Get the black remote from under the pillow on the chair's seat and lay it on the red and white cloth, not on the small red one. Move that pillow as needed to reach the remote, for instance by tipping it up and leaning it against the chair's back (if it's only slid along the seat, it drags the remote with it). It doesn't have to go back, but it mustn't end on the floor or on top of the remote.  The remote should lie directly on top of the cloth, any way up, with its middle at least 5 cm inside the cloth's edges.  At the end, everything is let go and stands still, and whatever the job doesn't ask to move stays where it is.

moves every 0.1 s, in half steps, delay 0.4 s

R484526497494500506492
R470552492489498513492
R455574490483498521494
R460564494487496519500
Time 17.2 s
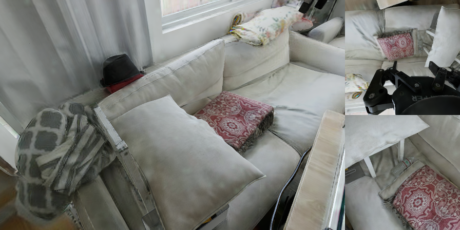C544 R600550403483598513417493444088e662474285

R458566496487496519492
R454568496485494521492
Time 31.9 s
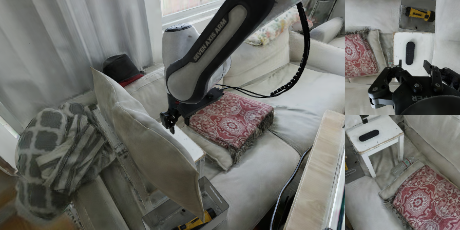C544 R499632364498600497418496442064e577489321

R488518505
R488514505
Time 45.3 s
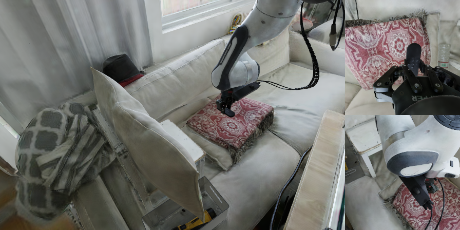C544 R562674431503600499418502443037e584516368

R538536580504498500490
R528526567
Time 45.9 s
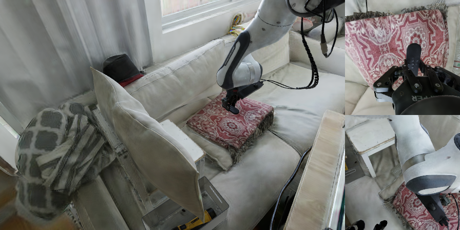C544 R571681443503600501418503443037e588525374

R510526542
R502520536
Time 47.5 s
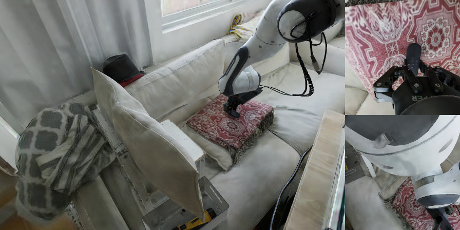C544 R577696451504600501418504443037e591541380

R501498518
R501498518
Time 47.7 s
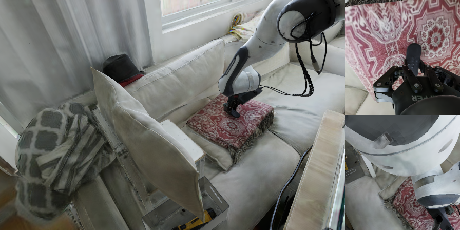C544 R577696451504600501418504443037e591541380

R501498518
R501498518
R501498516
R501498514500498502525
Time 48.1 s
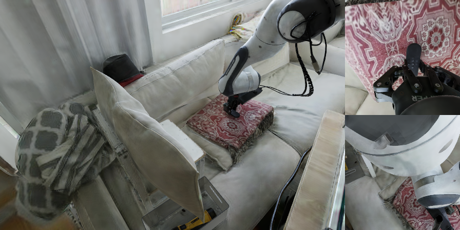C544 R577696451504600501418504443037e591541380

R502500508500498500525
R502500506500498500525
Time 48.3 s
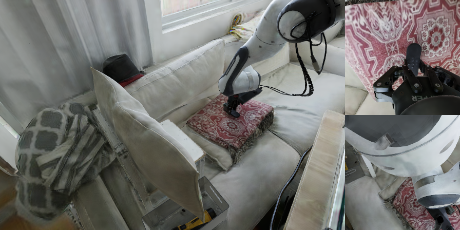C544 R577696451504600501418504443037e592541380

R502500506502498500518
R504500504502500500510
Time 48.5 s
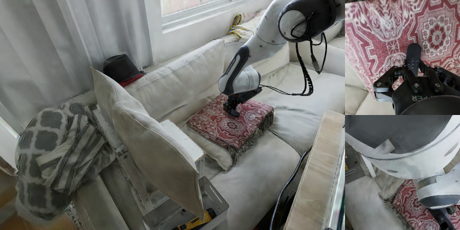C544 R577696452503600501418503443037e592541381

R504498504
R502496502
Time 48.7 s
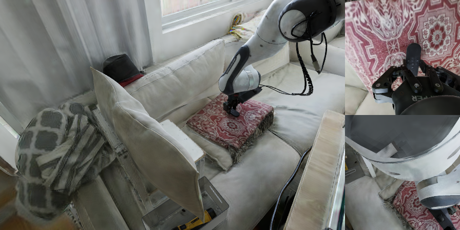C544 R576696452503600501418503443047e593542381

R502496502
R502496502
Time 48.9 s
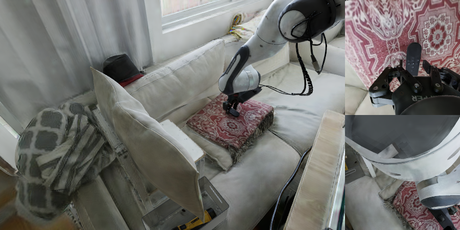C544 R576696453503600501418503442061e593542381

R500496502
R500496502
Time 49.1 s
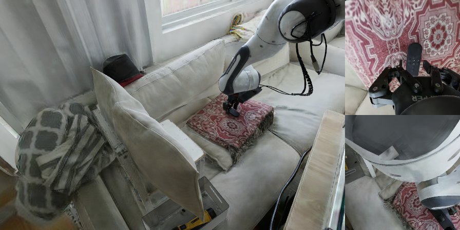C544 R577696453503600501418503442061e593542381

R500496502
hold
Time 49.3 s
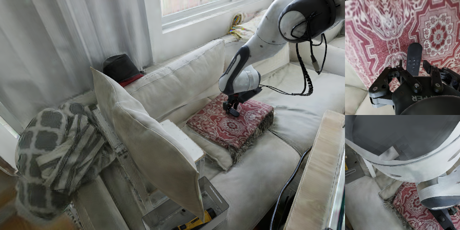C544 R577696453503600501418503442061e593542381

R500448502502500500513
R500402502502500500513
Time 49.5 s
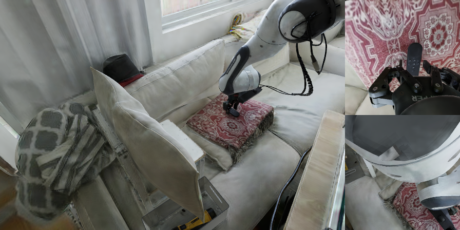C544 R577696453503600501418503442061e593542381

R502356500500500500524
R503322490500500498515
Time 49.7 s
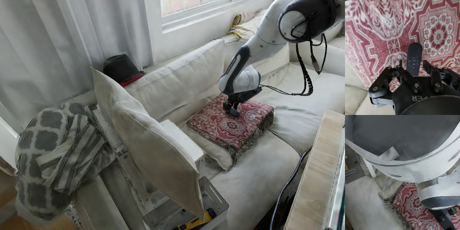C544 R577696453503600501418503442061e593542381

R507354476496500498513
R508398464494500496506
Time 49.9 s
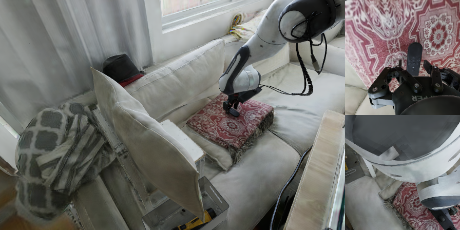C544 R576694454502600502418503442073e593540381

R510444455494500496500
R512474459496498496500
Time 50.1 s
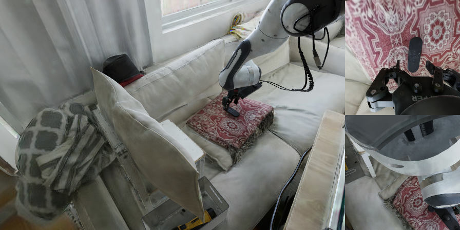C544 R576687457502600504418504443078e594536381

R512484465496498496500
R509484474
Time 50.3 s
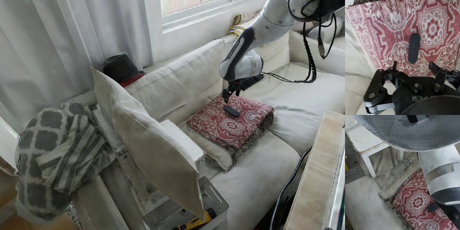C544 R575677458501600504418503443088e594528379

R505480480
R503478482
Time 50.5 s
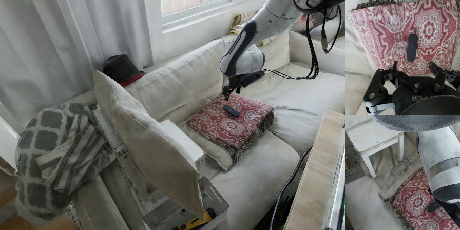C544 R576674457501600503418503443088e595524378

R503478482
R503478482
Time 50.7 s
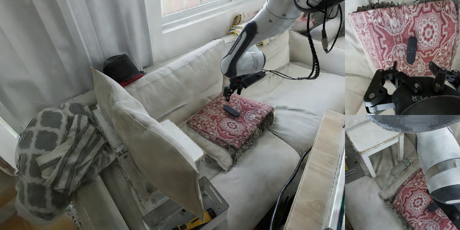C544 R576674456502600502418502443088e595524378

R503480482
R503482486
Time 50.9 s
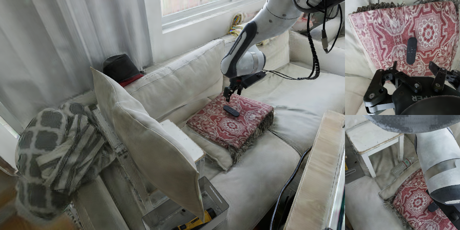C544 R576675455502600502418502442088e595524378

R503488490
R504494496
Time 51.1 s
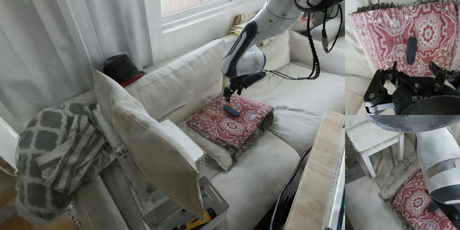C544 R576674455502600502418502442088e594523378

R504498498
hold
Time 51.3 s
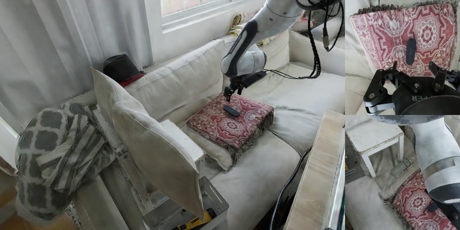C544 R576673454502600502419503442088e594522377

hold
hold
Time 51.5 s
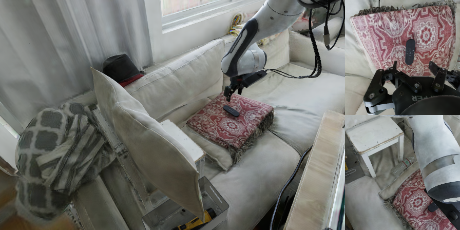C544 R576672453502600502419503442088e594521377

hold
hold
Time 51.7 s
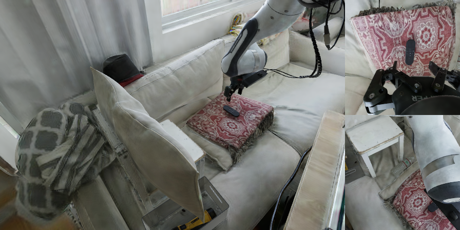C544 R577672453502600501419503442088e594521377

hold
hold
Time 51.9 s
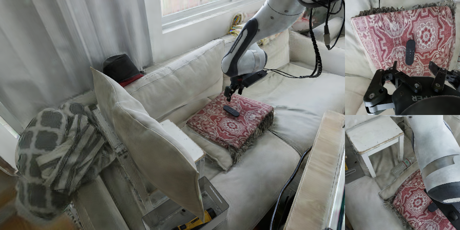C544 R577672453502600501419503442088e594521377

hold
hold
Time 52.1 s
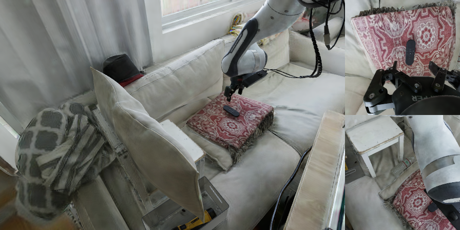C544 R577672453503600501419503442088e594521377

hold
hold
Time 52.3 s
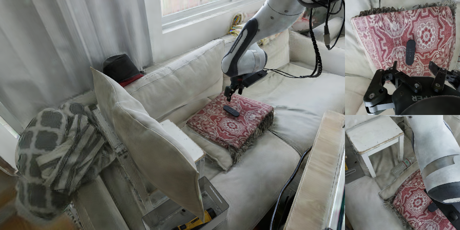C544 R577672453503600501419503442088e594521377

hold
hold
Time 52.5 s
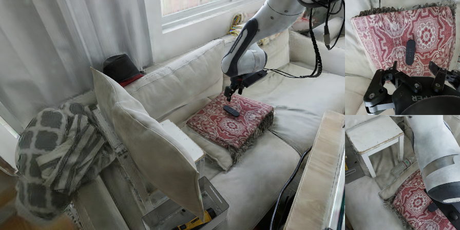C544 R577672453503600502419503442088e594521377

hold
hold
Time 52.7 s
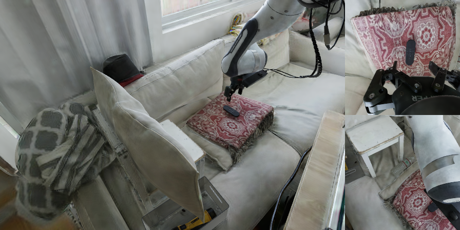C544 R577672453503600502419503442088e594521377

done
